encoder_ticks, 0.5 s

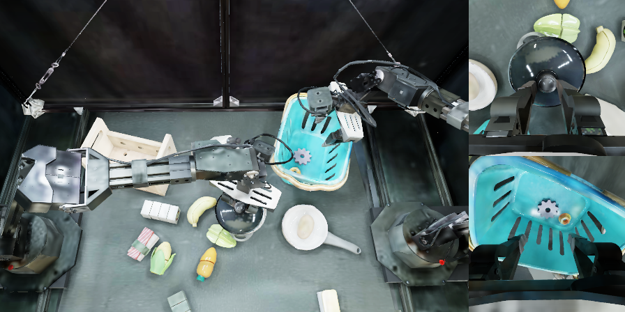R joints -62 -6 29 24 60 -78, 258 -244 139, -3 36 -93, -99 -10 0, 61. L joints 10 36 -28 0 84 -56, 74 -33 109, -1 2 -100, 42 91 2, 26. Camera -160 -5 850, 44 -2 -90, -1 -100 1
1339,1977,2375,2323,2733,1160,61,2157,2453,1729,2043,3001,1405,26

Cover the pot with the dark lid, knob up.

1339,1977,2375,2323,2733,1160,61,2163,2465,1725,2045,2977,1362,0
